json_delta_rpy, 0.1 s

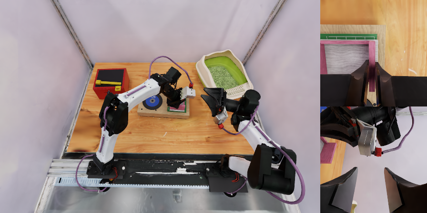R 304 -184 258, 26 97 0, 2 0 100, 46. L 322 -69 113, -7 -62 -78, -100 7 3, 10. Camera -115 11 854, 50 2 -86, 2 -100 -2

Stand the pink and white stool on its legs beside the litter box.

{"left": {"position": {"x": -7.2, "y": 11.7, "z": 14.3}, "rotation": {"roll": 0.1, "pitch": -0.1, "yaw": -2.9}, "grip": 0.00}}
